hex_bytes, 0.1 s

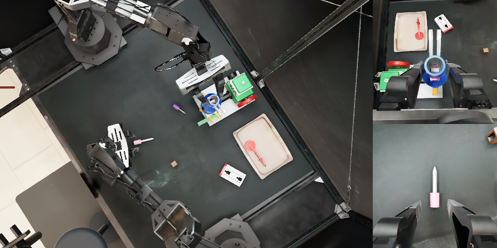R -191 1016 -32, 28 96 6, 22 0 -97, 38. L 77 808 100, 32 76 -57, -87 1 -48, 32. Camera 1059, 0 100 4, 100 0 0

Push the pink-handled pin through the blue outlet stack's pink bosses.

7F88028298008008006EF800800800800800800FFF
